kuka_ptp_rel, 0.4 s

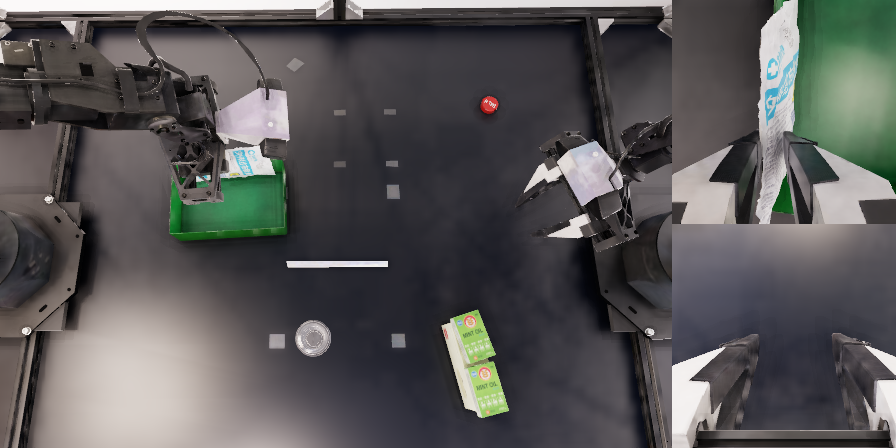R joints -52 -26 72 50 45 -109, 61 -268 54, -21 54 -82, 93 36 0, 41. L joints 20 1 33 9 53 10, 140 164 74, 14 -3 -99, -99 -9 -14, 10. Camera -131 -4 693, 27 1 -96, 0 -100 -1

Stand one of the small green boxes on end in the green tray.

R: PTP_REL {A1 5.60, A2 1.18, A3 -4.83, A4 -4.11, A5 5.63, A6 -0.04}
R: GRIP(51.7)
L: PTP_REL {A1 0.43, A2 -1.22, A3 -1.21, A4 -0.29, A5 2.50, A6 0.90}
L: GRIP(21.8)
